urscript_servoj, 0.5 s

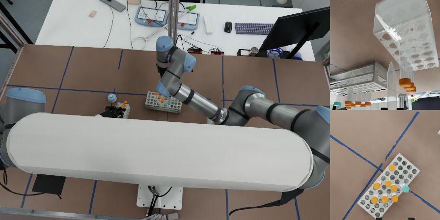R joints 42 -20 87 -120 118 112, 522 20 331, 0 0 -100, -82 -57 0, 36. L joints -16 -84 -112 -162 -61 -216, 392 270 176, 68 -48 -55, 57 82 0, 15. Camera -151 -27 1394, 42 3 -91, 7 -100 0
servoj([0.7401, -0.3481, 1.5102, -2.0970, 2.0599, 1.9610]) # right
rq_move(149) # right
servoj([-0.2744, -1.4737, -1.9577, -2.8338, -1.0694, -3.7750]) # left
rq_move(212) # left

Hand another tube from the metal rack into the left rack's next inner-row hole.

rq_move(150) # right
servoj([-0.2442, -1.4249, -1.9713, -2.8583, -1.0149, -3.7911]) # left
rq_move(255) # left
